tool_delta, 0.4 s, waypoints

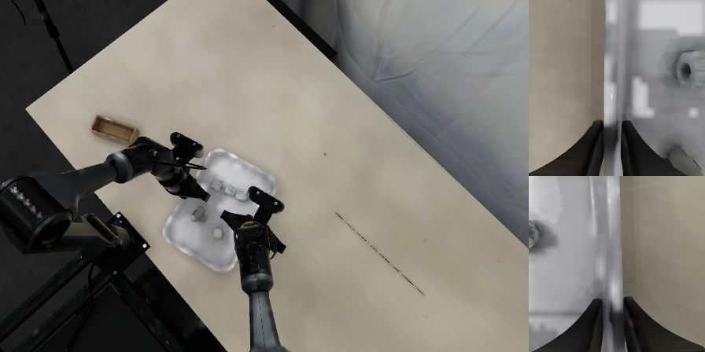R -28 973 97, -4 98 22, 86 15 -49, 14. L -191 970 191, 13 99 -7, 86 -14 -49, 12. Camera 1023, 0 97 23, 100 0 0

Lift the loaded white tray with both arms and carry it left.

R501494518499501500486 L502489515501501500488
